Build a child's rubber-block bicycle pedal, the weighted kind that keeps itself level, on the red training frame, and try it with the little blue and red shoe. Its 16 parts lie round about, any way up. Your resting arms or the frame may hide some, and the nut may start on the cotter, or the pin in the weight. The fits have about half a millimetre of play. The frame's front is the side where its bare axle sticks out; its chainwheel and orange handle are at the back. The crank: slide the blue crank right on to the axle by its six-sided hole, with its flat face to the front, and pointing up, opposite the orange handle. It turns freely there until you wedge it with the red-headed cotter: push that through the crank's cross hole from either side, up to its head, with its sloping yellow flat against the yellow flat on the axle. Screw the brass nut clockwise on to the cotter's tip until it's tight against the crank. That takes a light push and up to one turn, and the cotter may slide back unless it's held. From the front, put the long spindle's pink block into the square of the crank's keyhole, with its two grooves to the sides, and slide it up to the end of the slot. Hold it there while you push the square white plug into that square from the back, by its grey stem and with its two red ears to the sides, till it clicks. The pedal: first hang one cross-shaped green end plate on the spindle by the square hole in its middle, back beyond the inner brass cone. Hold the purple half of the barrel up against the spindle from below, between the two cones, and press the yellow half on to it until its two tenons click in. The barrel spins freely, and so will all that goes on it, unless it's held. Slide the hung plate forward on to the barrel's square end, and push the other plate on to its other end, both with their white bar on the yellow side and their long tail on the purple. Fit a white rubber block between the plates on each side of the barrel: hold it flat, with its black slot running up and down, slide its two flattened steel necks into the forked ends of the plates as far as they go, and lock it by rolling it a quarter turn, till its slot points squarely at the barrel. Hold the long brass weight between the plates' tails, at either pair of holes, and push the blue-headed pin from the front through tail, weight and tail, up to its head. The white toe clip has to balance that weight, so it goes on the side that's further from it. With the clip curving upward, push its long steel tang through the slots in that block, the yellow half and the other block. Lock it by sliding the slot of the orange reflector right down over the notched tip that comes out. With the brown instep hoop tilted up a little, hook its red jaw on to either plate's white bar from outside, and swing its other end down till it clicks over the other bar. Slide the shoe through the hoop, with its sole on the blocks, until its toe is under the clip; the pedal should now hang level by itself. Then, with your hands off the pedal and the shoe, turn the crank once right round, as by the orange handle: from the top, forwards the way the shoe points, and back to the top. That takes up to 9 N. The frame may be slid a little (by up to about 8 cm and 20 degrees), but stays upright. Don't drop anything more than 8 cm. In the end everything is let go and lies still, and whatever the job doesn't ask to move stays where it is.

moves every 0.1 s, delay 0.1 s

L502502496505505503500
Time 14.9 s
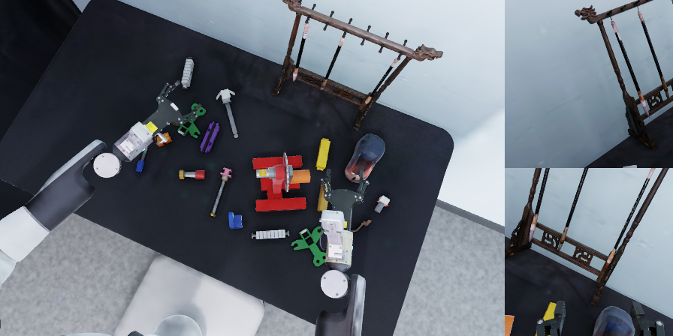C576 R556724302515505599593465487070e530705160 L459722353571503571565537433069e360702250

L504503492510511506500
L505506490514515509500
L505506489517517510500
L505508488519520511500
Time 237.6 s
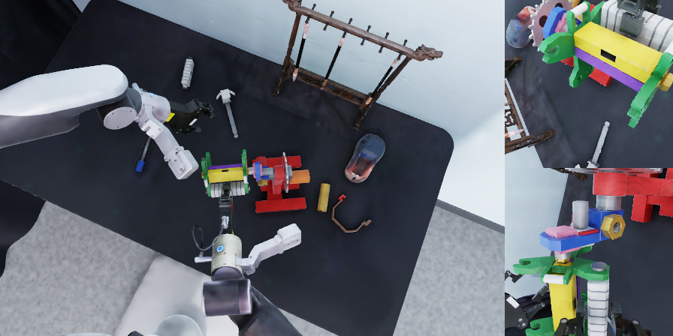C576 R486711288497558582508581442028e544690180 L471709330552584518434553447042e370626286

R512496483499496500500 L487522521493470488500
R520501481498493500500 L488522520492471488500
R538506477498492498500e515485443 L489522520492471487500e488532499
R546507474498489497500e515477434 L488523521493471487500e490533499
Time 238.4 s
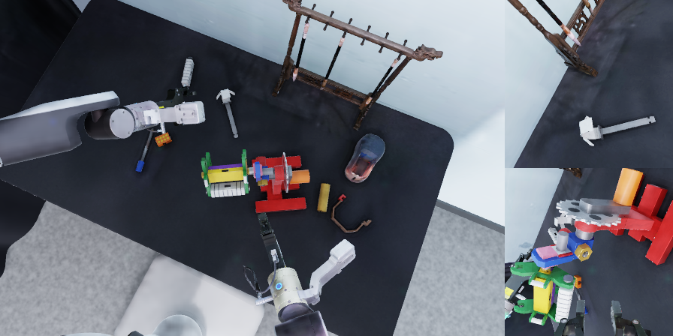C576 R509708270480559578529580448028e554670146 L461725348552570549519547414042e362647286

R546489464500493487500 L489523520492471488500
R544486462500492485500 L490523521493471488500
R547479459501492481500e461531452 L490523521493471488500e512531498
R559473456502495479500e454540453 L490523520493471487500e514531497
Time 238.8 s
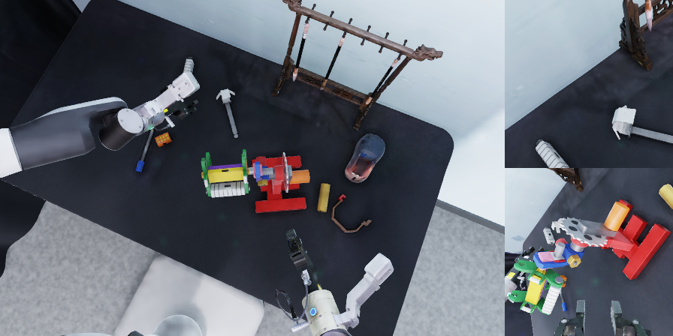C576 R522702261481559578546576454028e550663130 L456734358540567562562531427042e365657286

R568472455502499476500e456534461 L489524520493471487500
R566471461503502477500e464526473 L489524520493471487500
R553473473504502482500 L491521519493473488500
R546474481504502483500 L492519517493475489500
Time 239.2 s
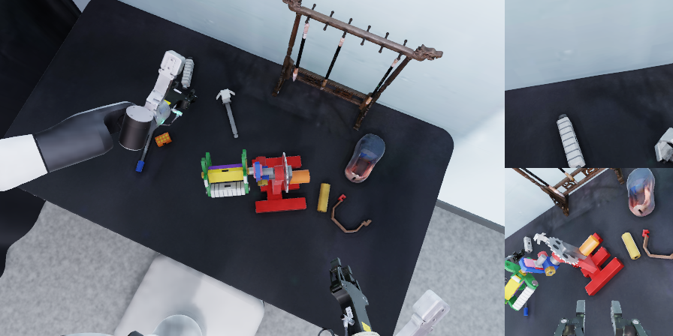C576 R545690246496560580569560460028e536675119 L451742367525568569590510458042e372668285

R540478486503503485500 L494516515495479491500
R532482490503502488500 L495514513496482493500
R518490495502501494500 L498508506497490496500
R507496498e500495497 L500502501499497499500
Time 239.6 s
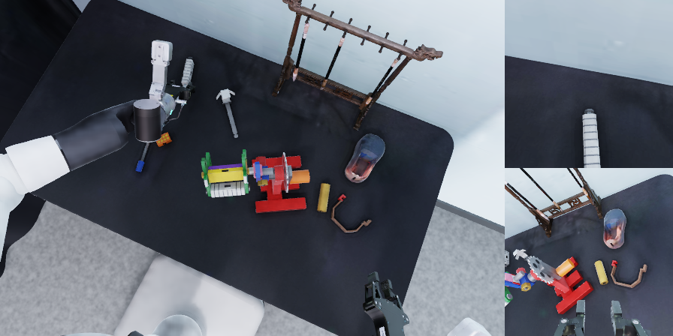C576 R559682241509556582579546460028e533678118 L449748372513570570599497484042e379673284

Re501493497
R501503499
R501502499
hold
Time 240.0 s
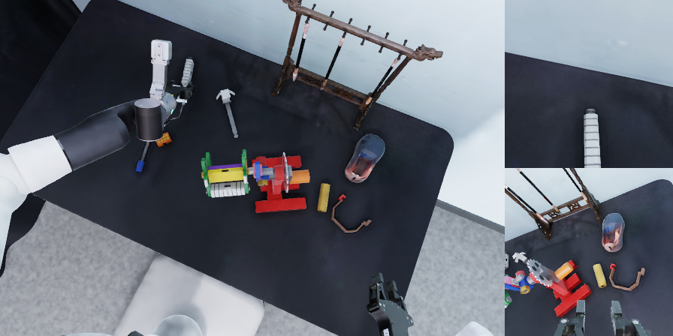C576 R560681241509555583579546460028e533677117 L448748373513571570599496486042e381674284

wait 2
L503505513
L505509523
L505506522501500499500
L504505517
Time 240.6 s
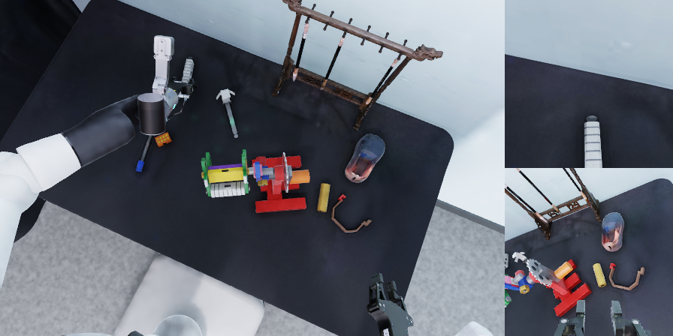C576 R560682240509556583579546460028e533677117 L449751378513571569599496486042e386674284

L502507515
L503506513
L503504511
L503503509
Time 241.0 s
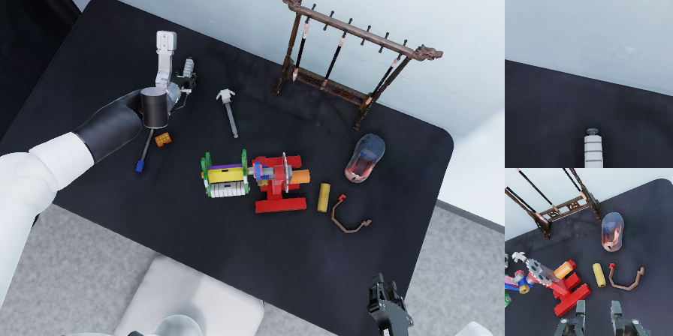C576 R560682240509556583579546460028e533677117 L450755383513570570599496486042e394675283

L502501506
L502501505
L502502506
L503503506
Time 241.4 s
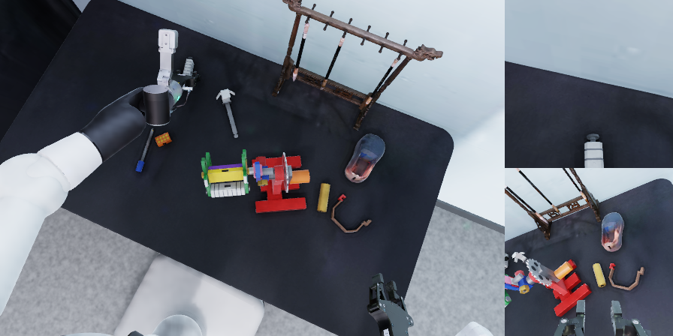C576 R560682240509556583579546460028e533677117 L451756385513570570599496486042e399676283

L502502506
L502500504
L501498503
L501497502
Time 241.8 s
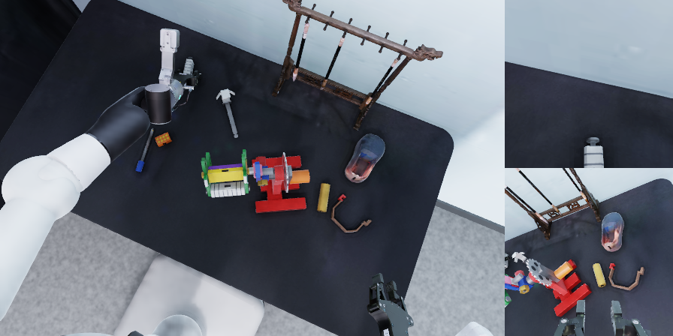C576 R560682240509556583579546460028e533677117 L451758387513570570599496486042e404676281

L501497502
L501497501
L501497501
L500498501
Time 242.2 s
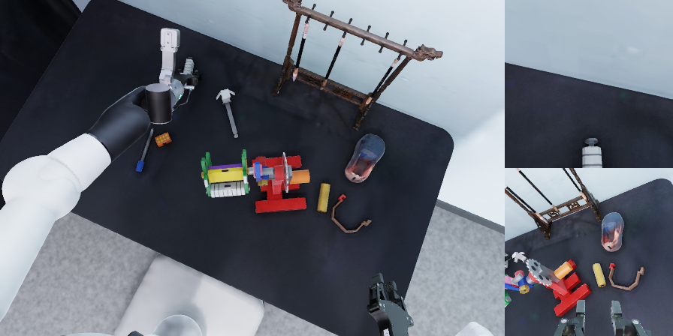C576 R560682240509556583579546460028e533677117 L451757387513570570599496486042e404676282

L499499501
hold
hold
L499500501500500500460
L499500501500500500460
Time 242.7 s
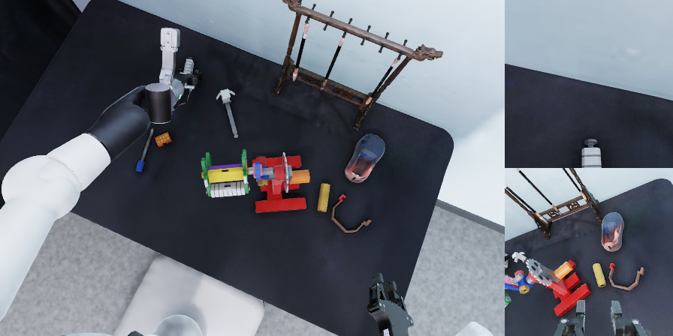C576 R560682240509556583579546460028e533677117 L451757387513570570599496486037e404676282

L501500500500500500468
L502500499500501500480
L502500499500501500480
L500500500500500500480
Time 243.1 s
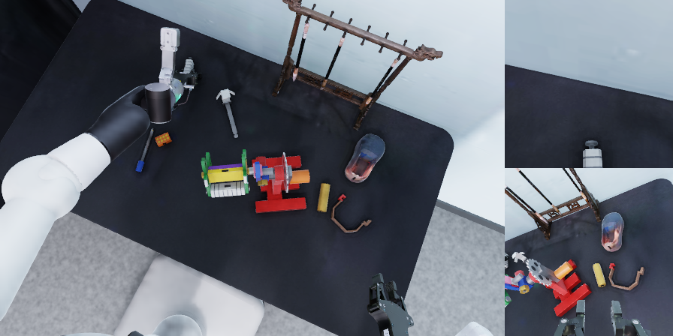C576 R560682240509556583579546460028e533677117 L451757387513570570599496485020e404676282

hold
hold
hold
hold
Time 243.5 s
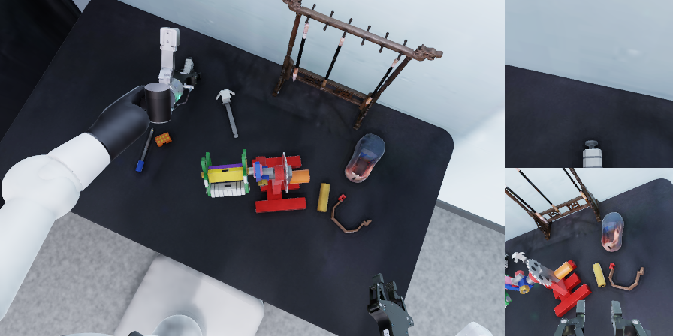C576 R560682240509556583579546460028e533677117 L451757387513570570599496486020e403676282

R488507507500499503500 L500493500
R477514514500498506500 L500486500
R468518517500496507500 L499480498500501499490
R468518517500495506500 L501479495499503498490
R468517517500495506500 L501479494498504498490
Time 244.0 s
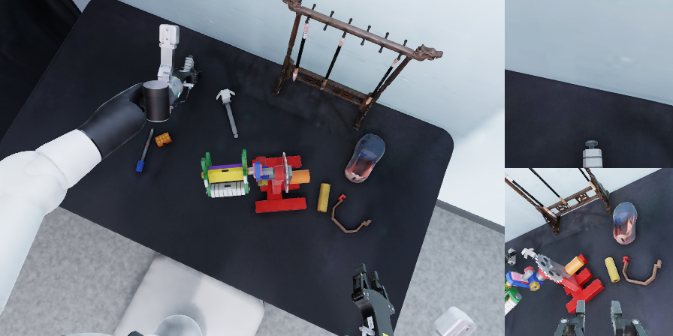C576 R552687246503555583576553462028e534676117 L452752386515571569599495484020e397674284

R479510511500497504500 L499486497
R479510511500497504500 L502486492499504498490
R474513515501496506500 L506485484497508497490
R468517517501495507500 L506481483497509496490
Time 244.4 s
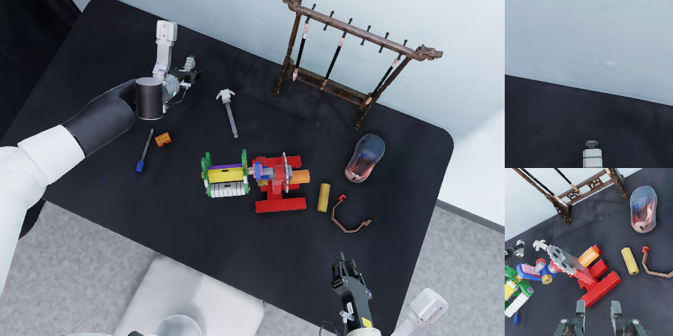C576 R543692251496555583573559465028e537675119 L454746382522572566597492477020e388671285

R479511511500497504500 L503486490498505497490
R479511511500497504500 L504487488497506497490
R474514515500497506500 L507485482496509496490
R470518516500496507500 L508481481497510495490
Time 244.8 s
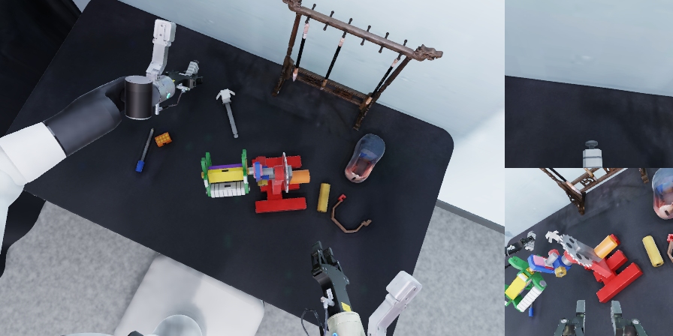C576 R533698257488553584570565468028e541672122 L457741375532574559593486467020e380668286

R480511510500497504500 L504487488498507496490
R481510511500497504500 L505487487497507497490
R475513515501496506500 L507485482496509496490
R471516517501496506500e506516521 L509481480496510495490
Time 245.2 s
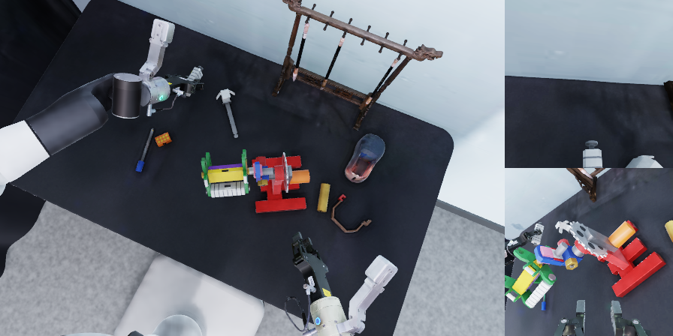C576 R524704262480552583565570471028e546670127 L460735368543575551588479457020e373665286

R481508512501498503500e499520514 L503487488498506497490
R480506514501498505500 L505486487498506496490e490499497
R476512516501497506500 L508485481496509495490e489499497
R470514518501496507500 L508484478496510495490
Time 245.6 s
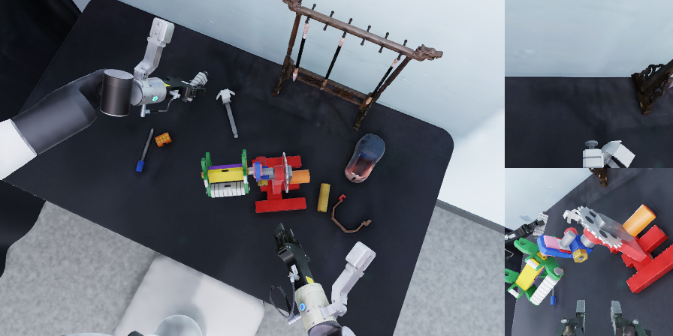C576 R515710267474550583561575474028e546677133 L463729361553574542581472448020e369663285

R480507512501497505500 L503490487498506498490
R483506511501498504500 L505486486497508497490
R481510512501498505500 L510481477495512495490
R480510511501497505500 L508482481497510495490
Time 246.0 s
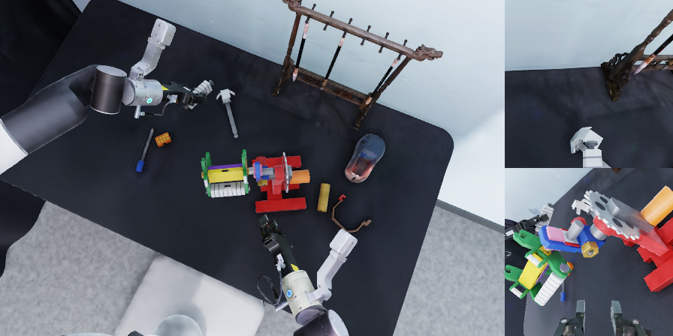C576 R507714272468547582557579477028e543686139 L466724353562573529571464439020e366662285

R490503506501498502500 L508482481497510495490
R497499502 L509480476495512495490
L507482480496510496490
L507482480496510495490
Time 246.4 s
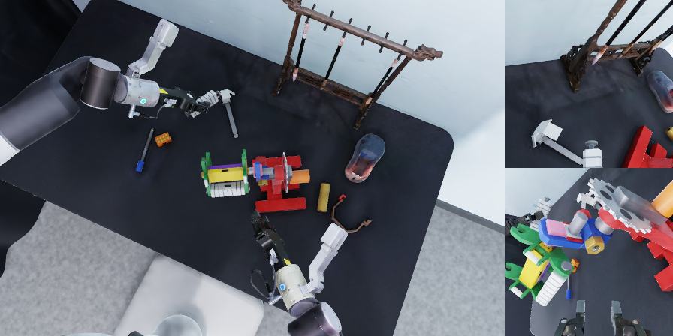C576 R503716274465546582554581478028e541690142 L470717343571569514558455431020e364659285

L509480475495512495490
L508483481497509496490
L508483481497509495490
L510481474495513494490
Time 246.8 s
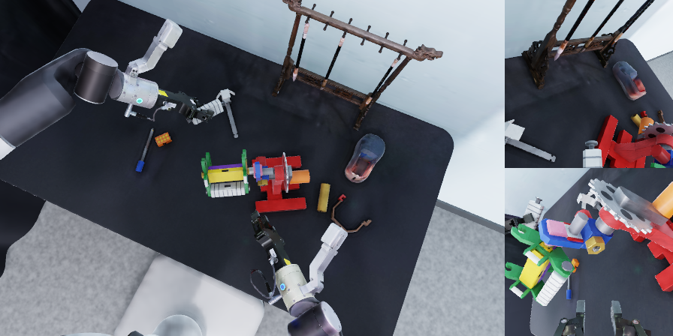C576 R503716274465546582555581478028e541690142 L474709334576565499544448427020e364657285

L509483480496511496490
L510483481496510496490
L511480475495512495490
L509483480496510495490
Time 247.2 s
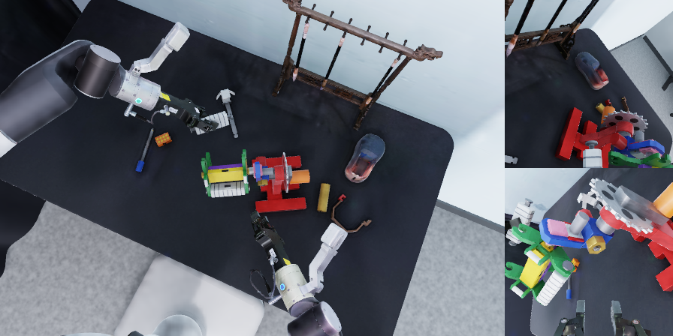C576 R503716274465546582555581479028e541690142 L478702324579558481527440425020e366655286

L509484480496510495490
L509484479496510496490
L509484480497509496490
L507488484497508496490e508490503
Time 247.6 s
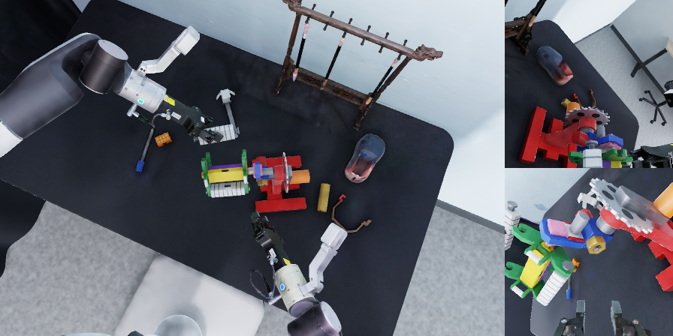C576 R503716274465545582555581479028e541690142 L481695315579551466511434426020e370654288

L506492487497506497490e507490503
L505494490499505499490
L503496493499503499490
L502500495
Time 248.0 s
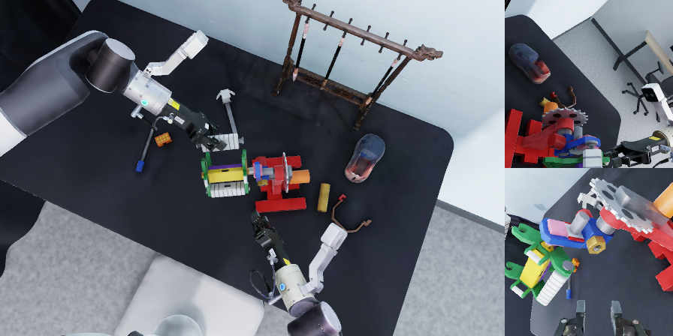C576 R503716274465546582555581479028e541690142 L484692309577547458502431427020e372651289

L501503494
L500504495
L499504496
L500505496
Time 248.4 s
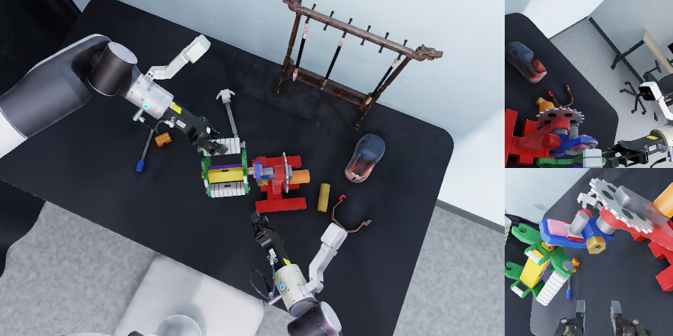C576 R503716274465546582555581479028e541690142 L484692307577547457502431428020e372651289

L500505497e500496500
L500504498e500495501
L499504498
L499502498
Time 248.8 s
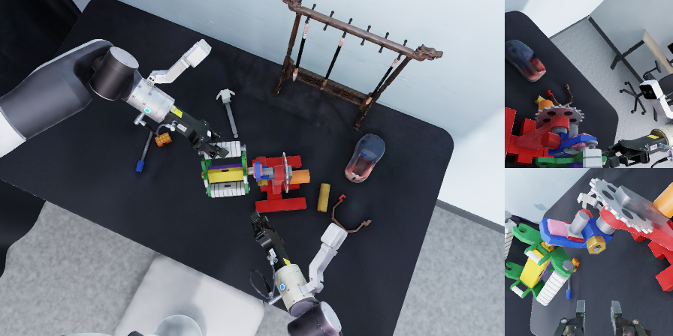C576 R503716274465546582555581479028e541690142 L485694306577547457502431428020e372651289

hold
hold
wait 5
L499502500500497497490
L499503499500494494490
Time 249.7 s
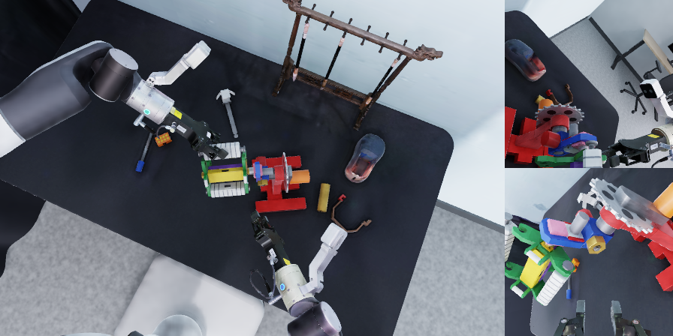C576 R503716274465546582555581479028e541690142 L484694305578546458502431428020e370651288

L497505498500495496490
L498504497
L500502497
L501501497
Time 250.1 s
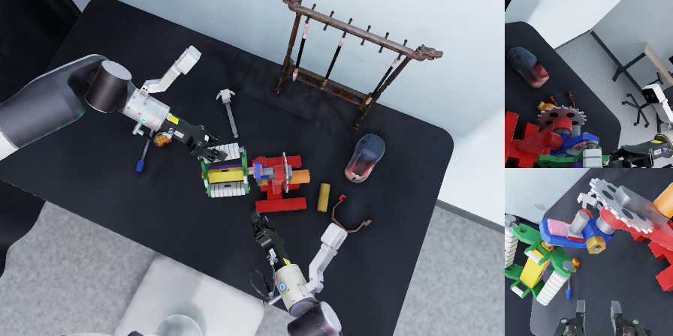C576 R503716274465546582555581479028e541690142 L484696305582543462502431428020e366653287

L501502498
L501502498
L501501498
L502501498
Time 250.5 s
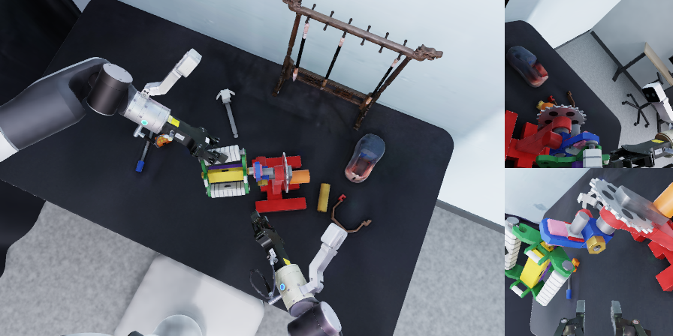C576 R503716274465546582555581479028e541690142 L484697304582543462502431428020e366654287

L502501499
L502501498
L502502497500501500490
L501502496500503502490
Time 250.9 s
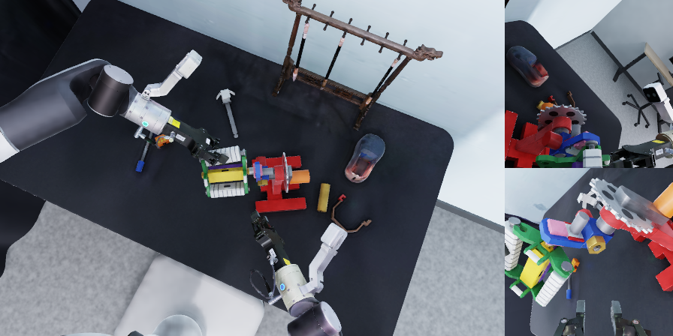C576 R503716274465546582555581479028e541690142 L484697304582543462503431427020e366654287

L500503496500505504490
L500504496500506506490
L500504496499504505490
L500505497500502503490
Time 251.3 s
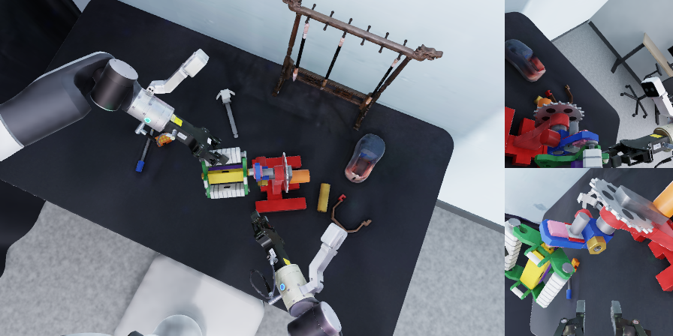C576 R503716274465546582555581479028e541690142 L485697303578546458501431427020e369653288

L500505498
L500505497
L499505497
L499505497
L499504497
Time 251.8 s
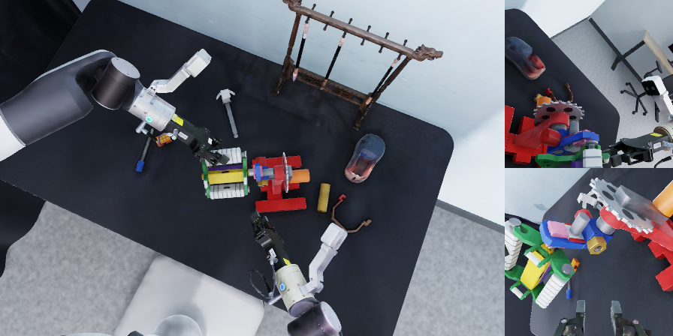C576 R503716274465546582555581479028e541690142 L485697303578546458502431427020e370652288

L500503498
L500503498
L499503499
hold
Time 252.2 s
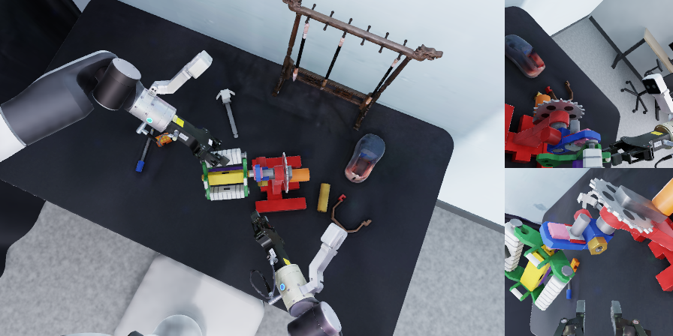C576 R503716274465546582555581479028e541690142 L485698303577547457502431427020e370652288

hold
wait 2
L500499501
hold
L500498502
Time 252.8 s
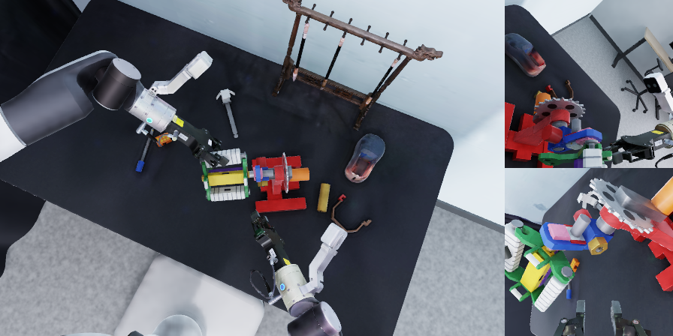C576 R503716274465546582555581479028e541690142 L484698303577547457502431427020e370652288

L500497502
L500497502
L501497502
L501497502
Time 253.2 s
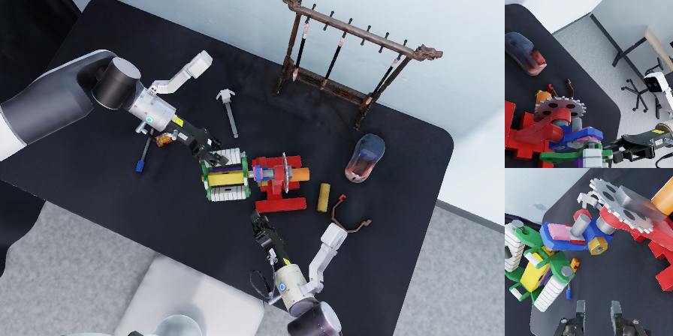C576 R503716274465546582555581479028e541690142 L484698303577548457502431427020e370652288

L501497501
L501496501
L501497501
L501497501
L501497501
L501497501
L501497501
L501498501
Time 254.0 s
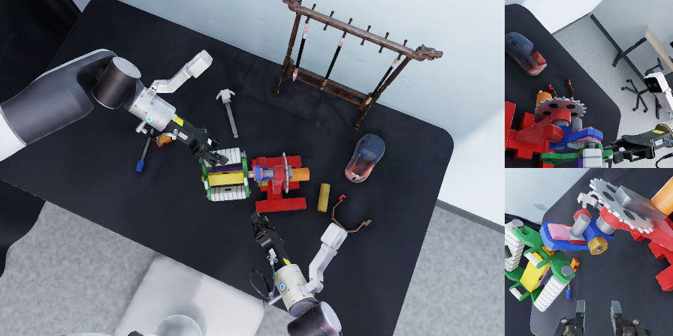C576 R503716274465546582555581479028e541690142 L484698303577548457502431427020e370652288

hold
hold
hold
L499498502497499499490
L499497503494499498490
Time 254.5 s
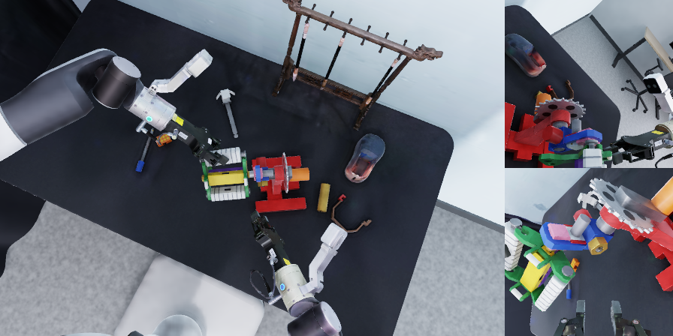C576 R503716274465546582555581479028e541690142 L484697303577547457502431428020e371652288

L498499503493499498490
L498501503492499499490
L499502502495499500490
L499504500
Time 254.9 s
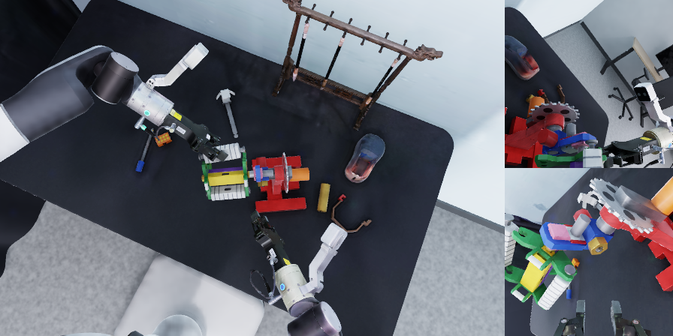C576 R503716274465546582555581479028e541690142 L484695305579540454500424434020e371653288

L499504499
L499503499
L499503500
L499503500
L499502500
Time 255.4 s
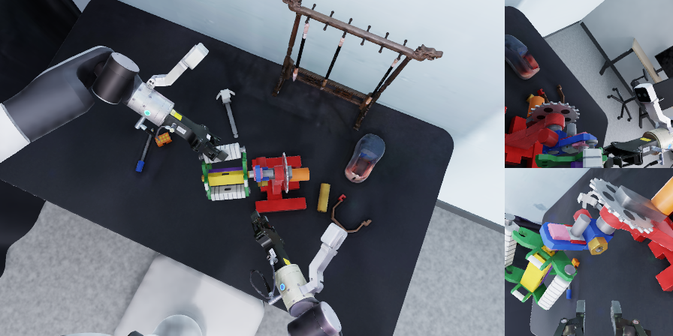C576 R503716274465546582555581479028e541690142 L484696305579540454501424435020e372653288

hold
L499502499
L500502498
L500502497
